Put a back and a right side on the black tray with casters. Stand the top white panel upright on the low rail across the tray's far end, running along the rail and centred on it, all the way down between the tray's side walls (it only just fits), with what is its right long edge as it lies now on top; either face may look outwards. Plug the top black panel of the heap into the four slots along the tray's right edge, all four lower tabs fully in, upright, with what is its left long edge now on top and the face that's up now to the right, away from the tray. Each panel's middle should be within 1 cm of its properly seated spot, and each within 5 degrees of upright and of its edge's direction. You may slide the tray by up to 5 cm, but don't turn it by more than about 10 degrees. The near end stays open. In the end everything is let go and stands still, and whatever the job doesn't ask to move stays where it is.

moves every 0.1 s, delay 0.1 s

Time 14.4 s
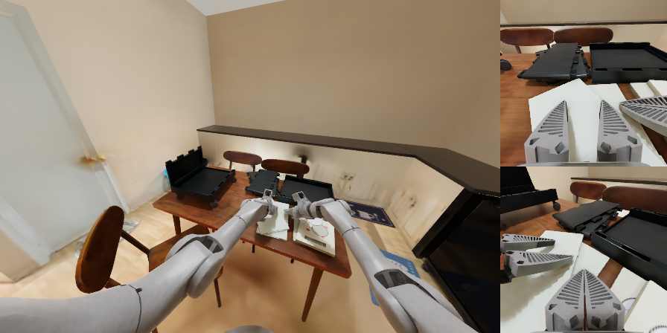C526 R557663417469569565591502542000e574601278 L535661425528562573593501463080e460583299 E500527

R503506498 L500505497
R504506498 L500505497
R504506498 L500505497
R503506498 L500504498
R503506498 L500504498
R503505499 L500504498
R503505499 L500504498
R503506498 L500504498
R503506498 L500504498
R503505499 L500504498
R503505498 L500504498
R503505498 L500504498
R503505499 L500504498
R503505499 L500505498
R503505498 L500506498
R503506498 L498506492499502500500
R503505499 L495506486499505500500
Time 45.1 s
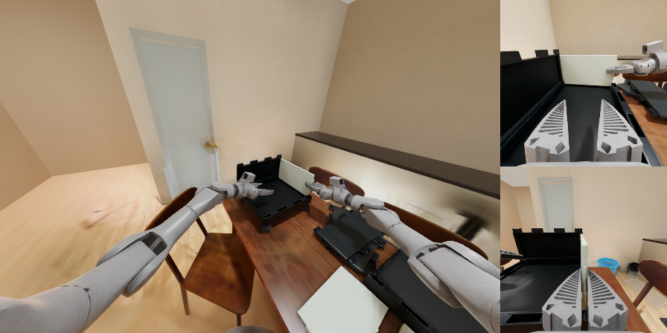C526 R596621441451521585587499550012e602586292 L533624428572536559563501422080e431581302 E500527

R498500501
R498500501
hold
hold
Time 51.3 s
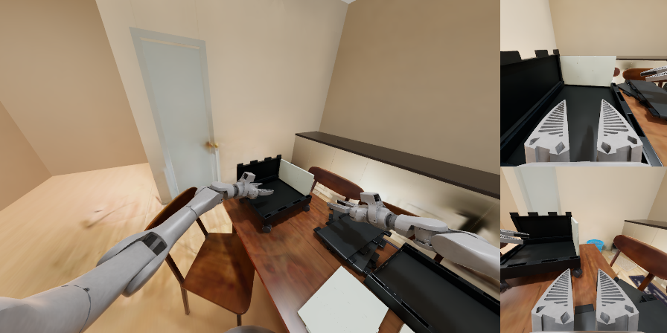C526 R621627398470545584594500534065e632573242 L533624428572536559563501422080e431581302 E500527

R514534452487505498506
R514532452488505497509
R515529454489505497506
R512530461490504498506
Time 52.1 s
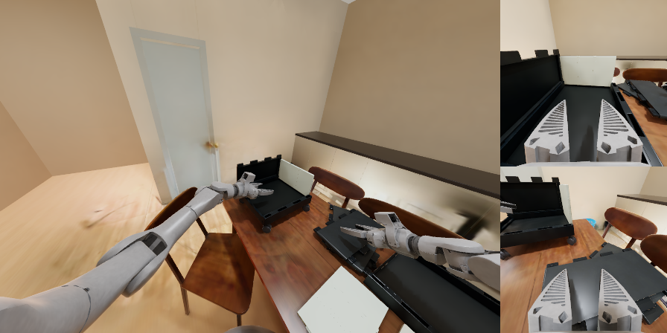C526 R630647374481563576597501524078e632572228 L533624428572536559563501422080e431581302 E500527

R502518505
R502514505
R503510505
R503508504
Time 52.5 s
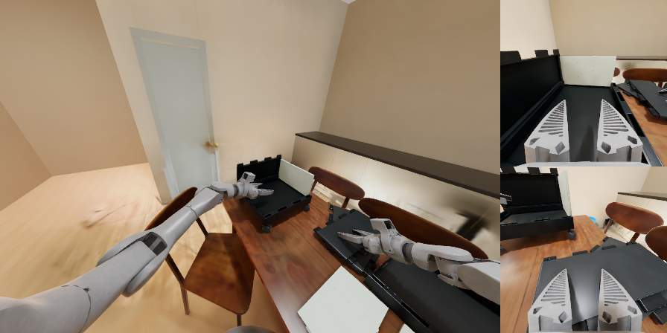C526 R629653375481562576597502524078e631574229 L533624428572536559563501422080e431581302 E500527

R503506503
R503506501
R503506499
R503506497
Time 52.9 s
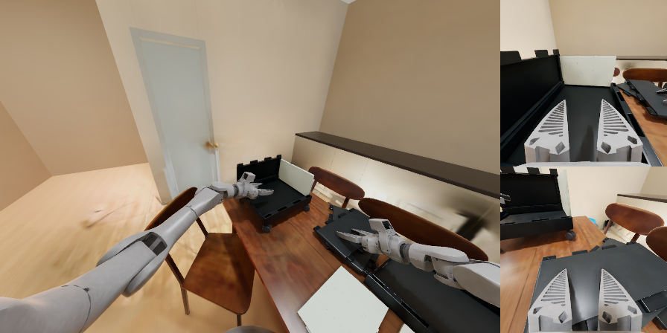C526 R630654377481561577597501524078e630575230 L533624428572536559563501422080e431581302 E500527

R502506497
R502506497
R502506496
R502506496
R502506497
R502506497
R502506496
R502506496
R502506496
R502506496
R502506496
R502505497
R500505496
R498505495
R492505492
R487505490
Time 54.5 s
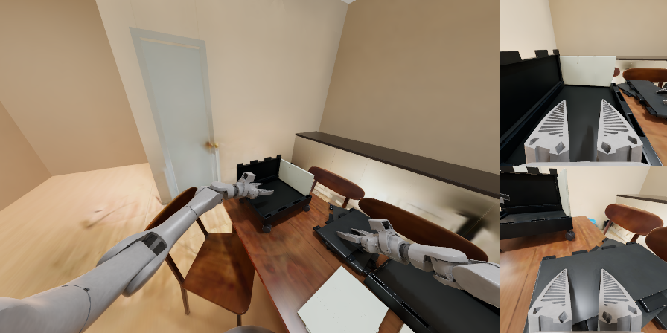C526 R629654376482561577597500523078e630575229 L533624428572536559563501422080e431581302 E500527

R484505488
R483505488
R483505488
R483505488
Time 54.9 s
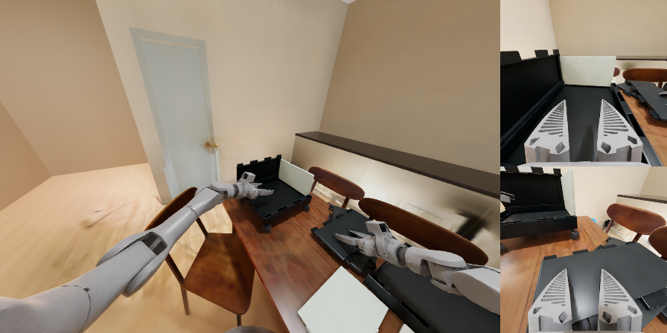C526 R623654373482561577597500523078e630575226 L533624428572536559563501422080e431581302 E500527

R483505488 L502500494497501498500
R483505488 L504500487494501497500
R483505488 L509501473487501494500
R483505488 L513503462481501492500
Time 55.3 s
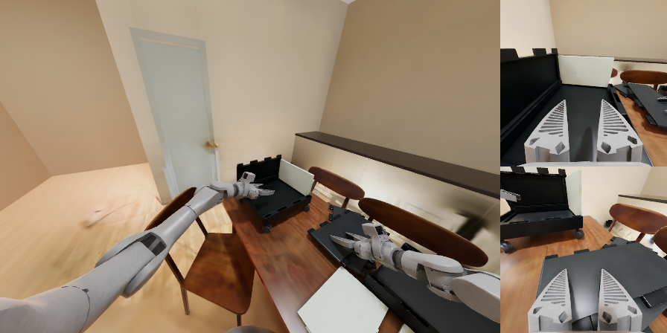C526 R617654370482561577597500523078e629575222 L535623422575537555562491422080e431582301 E500527

R483505488 L515505456478501491500
R483505488 L516504453477502490500
R483505488 L518504451477502490500
R483505487 L518504452477502490500
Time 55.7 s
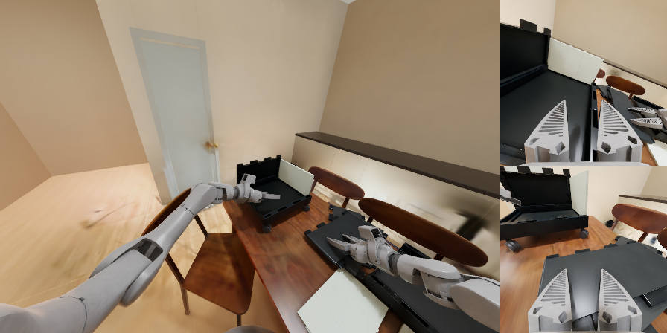C526 R611654367482561577597500523078e628574219 L541623405581540542557458429080e430586297 E500527

R484505488 L519506451477502490500
R485505488 L519508452477501491500
R488505490 L519513453477500491500
R491505492 L519516454477499490500
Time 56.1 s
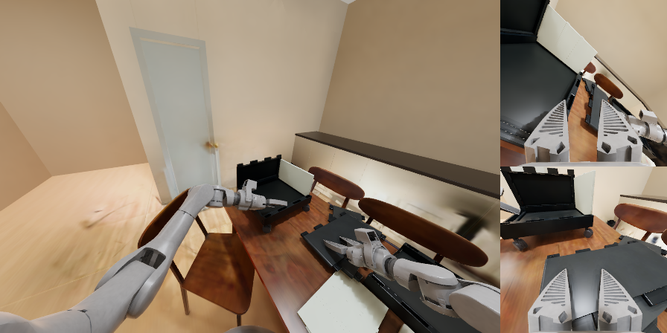C526 R606654364482561577597500523078e627574217 L547625388587539529549431447080e435593291 E500527

R495501494 L518521455478497491487
R497497495 L518526456477496492487
R498488496 L519529456477494492485e519524466
R498479498 L519531457478493492491e516522464
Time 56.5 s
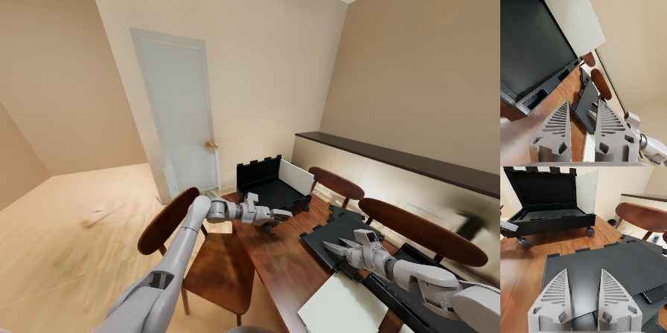C526 R605652363482562576597500524078e627573215 L554632372591535523541412475062e444602280 E500527

R501471491501497501500 L512537464479492494487
R504466482502495502500 L513534466479492493492
R506468474502493502492 L512523473484495494493
R507468472503492502492 L509516480490497496500e497505486
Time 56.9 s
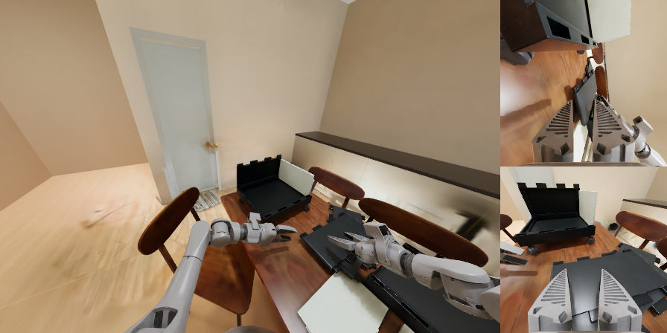C526 R607637358476559577595501530075e627568208 L558645360591534523534406503047e449608269 E500527

R508466473504493502491 L504507490495499498500e486501496
R509464474504493502495 L495510499
R509465476504493501493 L496505501
R509466478504493501495
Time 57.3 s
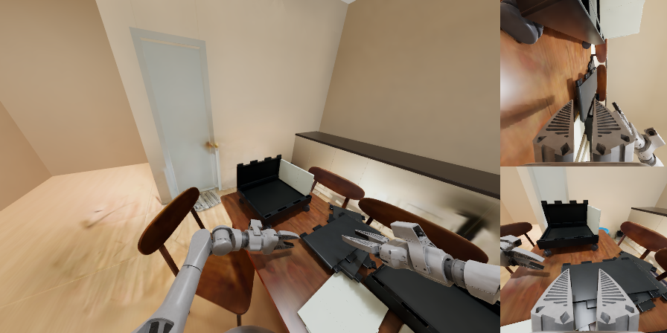C526 R610622348466554577591501540064e624563199 L559647357592533523532406507045e447609266 E500527

R507475484503495501500 Le484497504
R506485490 Le481496505
R503492496 L493506505
R500496499
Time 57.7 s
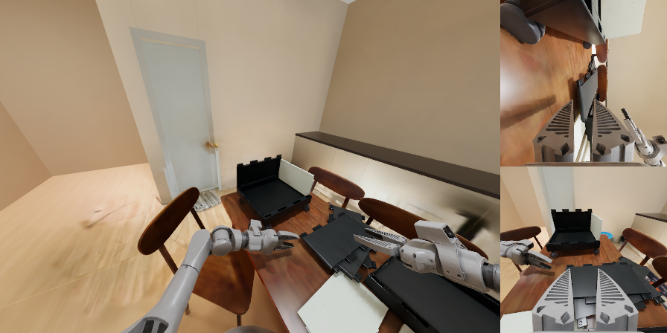C526 R613615343462552577590500544061e623560195 L559647358591534523533406507045e444608267 E500527

R498497500 L503498498
R498497501 L502499498
R499497501
R499498501
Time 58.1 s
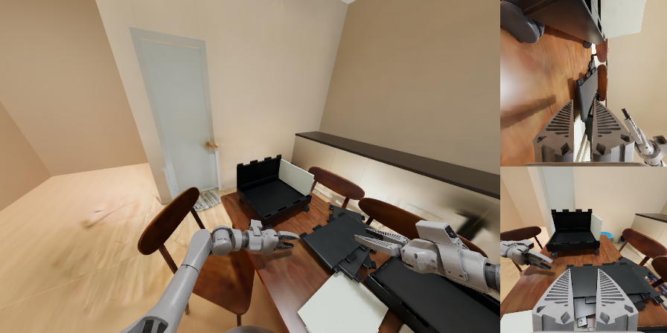C526 R613615343462551577590500544061e623560194 L559647357591534522533406507045e444608268 E500527

hold
hold
hold
hold
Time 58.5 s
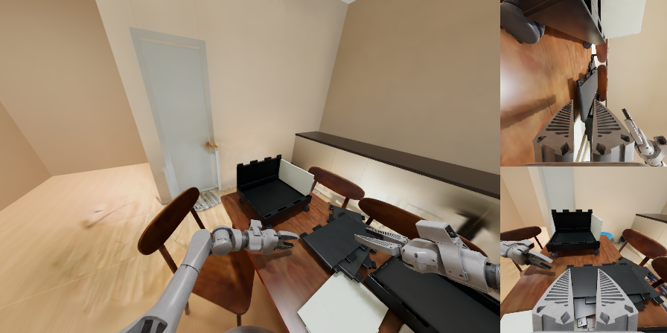C526 R613615343462551577590500544061e623560194 L559647357591534523533406507045e443608268 E500527

L503502502500499500500
L505505503501498499500
L511511506501497498500
L516516508500496498500e502499506
L518519510500496498500e505498508
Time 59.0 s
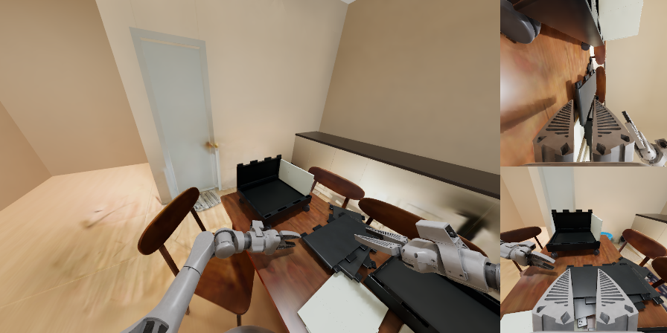C526 R613615343462551577590500544061e623560194 L565649359592530526529405507045e445608268 E500527

L515521514500495498500
L518517512500496497500
L519512509500497497500
L516508508
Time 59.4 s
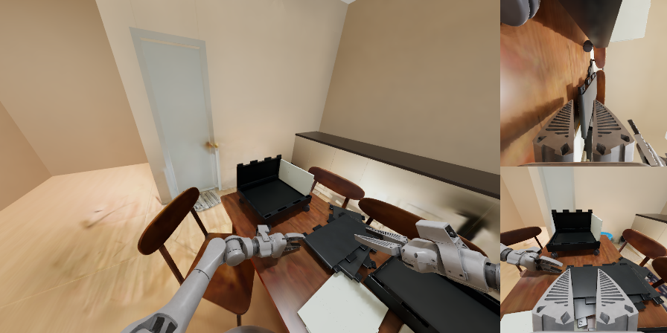C526 R613615343462551577590500544061e623560194 L571655364591526532525403507045e448607272 E500527

L516506506500500499500
L516504506501500498500
L515505506
L515504506500500499500
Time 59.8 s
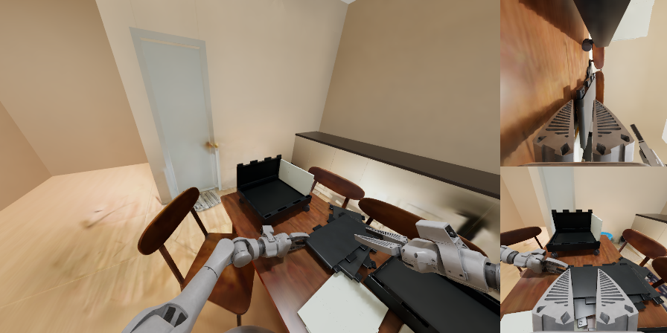C526 R613615343462551577590500544061e623560194 L577656366592524532523403506045e452605277 E500527

L516503506500500498500
L515503506501500498500
L515502505501500497500
L514501505501500496495
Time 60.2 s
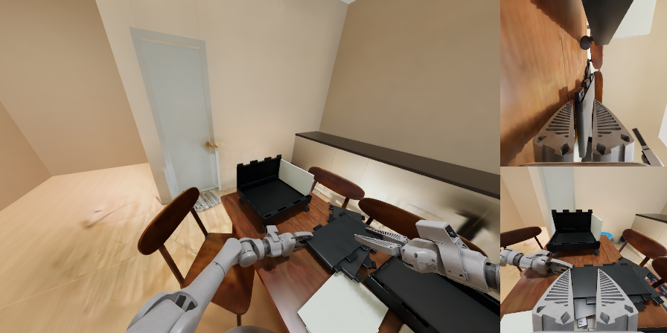C526 R613615343462551577590500544061e623560194 L583657369593519533519402505045e456602283 E500527

L514502505501500497495
L511501504501500497492
L509499503502500496494
L505500501501500496493
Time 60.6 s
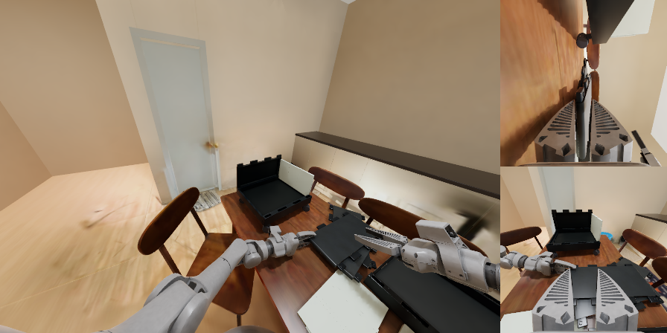C526 R613615343462551577590500544061e623560194 L588656370593513533513401503034e460597290 E500527

L502500501
L501501500500500499468
L501501499501501500470e503495506
L501503498500501501483
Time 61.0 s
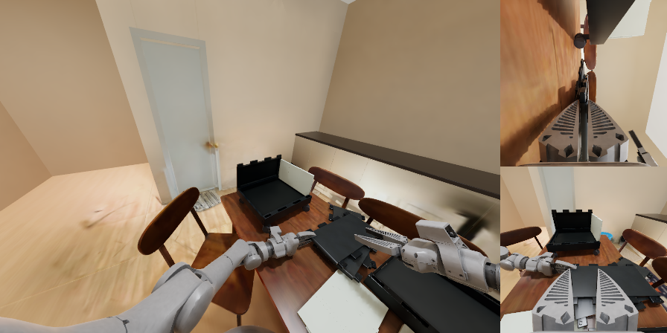C526 R613615343462551577590500544061e623560194 L588656371594510533510401502018e462594293 E500527

L501502499500500500483
L500502499499500500483
L500503499
L500502499
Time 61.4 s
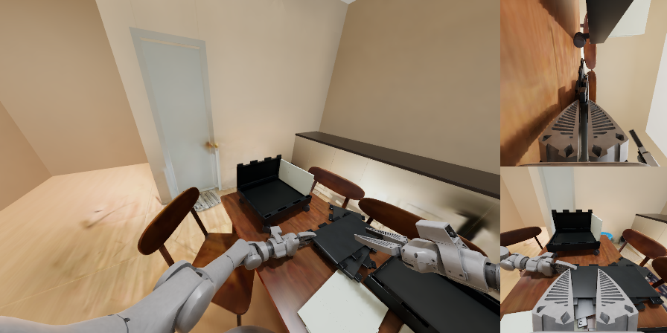C526 R613615343462551577590500544061e623560194 L588656371594510533510401502018e463594294 E500527

L500502499
hold
R504504504 L498501498
R508507509499501500500 L495501497
R516515520498503499500 L490502495
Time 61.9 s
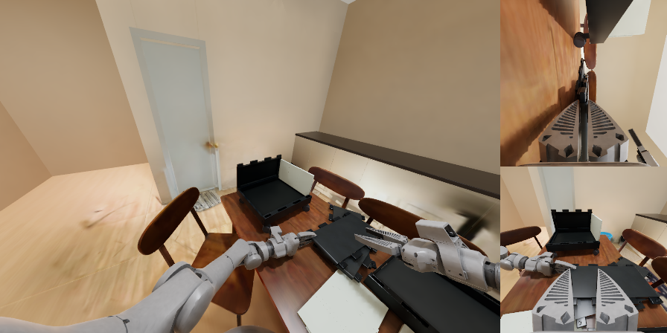C526 R614616345462552577590500544061e624561197 L588655370594511533510401502018e461595292 E500527

R523522529497505499500 L486502493
R527524534497506499507 L484502492
R528524536497506499507 L483503491
R528523537497506499508 L483503492
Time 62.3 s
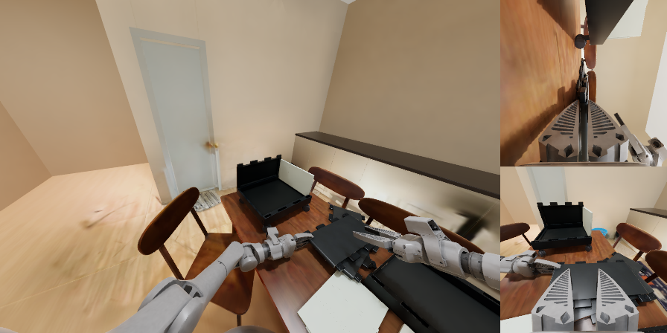C526 R624626356469556577593501537066e629564208 L582655368594511533510401502018e456600286 E500527

R529522537497506498505 L483502492
R529522538497506498507 L487502494
R530521538497506498505 L491502495
R529519537498506498507 L496503498
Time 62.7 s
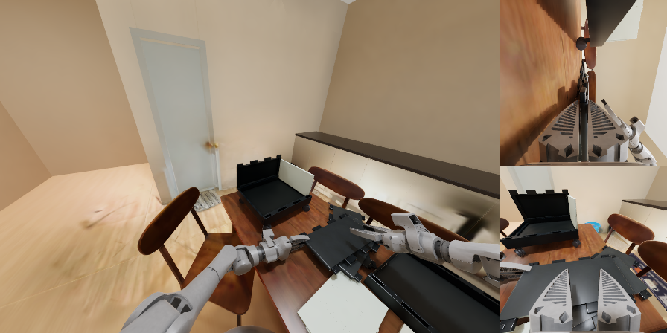C526 R635638369476561575596502529074e633565223 L578656365594510533510401502018e452603281 E500527

R527516537499506498505 L498503499
R518514528500503498500 L499504500500500501514
R511510520e497514519 L499506500500500502514
R506513513e493521511 L499506500500500502522
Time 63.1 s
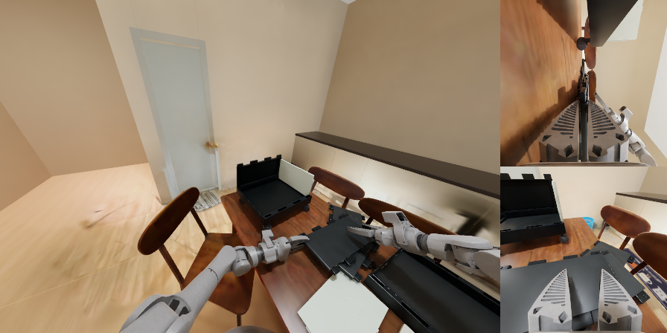C526 R641647378481563575597501524078e634567234 L577657365594512533512401503028e452603281 E500527

R503514511 L499502501500500500512
R503512508 L499501501500500500506
R502510507
R502508504e493515503
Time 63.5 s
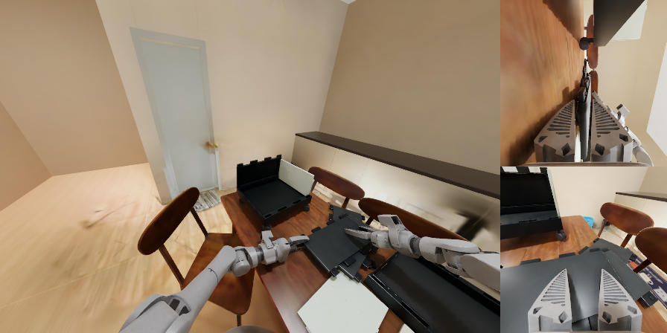C526 R641654380481563575597501524078e632573237 L577658365594512533512401503039e452603281 E500527

R502506503e493515502
R501506501
R501506499
R501506498
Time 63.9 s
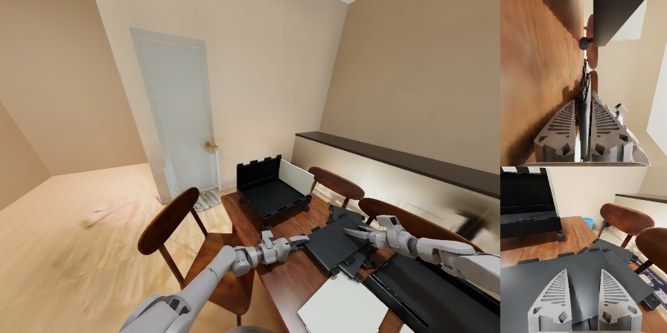C526 R642654382481561577597501524078e631576238 L577658365594512533512401503039e452603281 E500527

R501506498
R501506497
R501506497
R501506497
